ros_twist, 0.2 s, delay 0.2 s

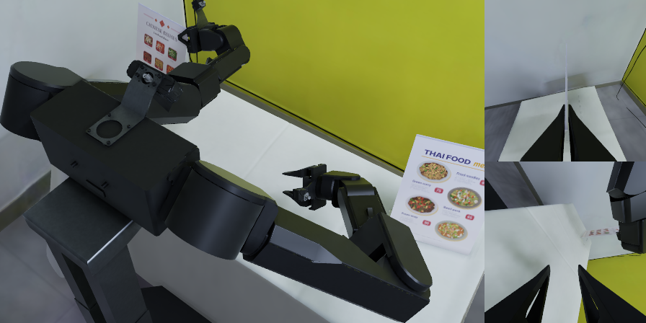R 374 -110 146, -12 91 -39, 49 39 78, 43. L 566 387 254, -3 93 -37, 96 -7 -25, 4. Camera -344 -506 1153, 53 39 -75, 60 -80 0

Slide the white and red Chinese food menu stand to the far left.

right_twist: {linear: {x: 0.000, y: 0.000, z: 0.000}, angular: {x: 0.00, y: 0.00, z: 0.00}}
right_gripper: {position: 0.043}
left_twist: {linear: {x: 0.002, y: -0.001, z: 0.007}, angular: {x: 0.03, y: -0.04, z: -0.02}}
left_gripper: {position: 0.030}
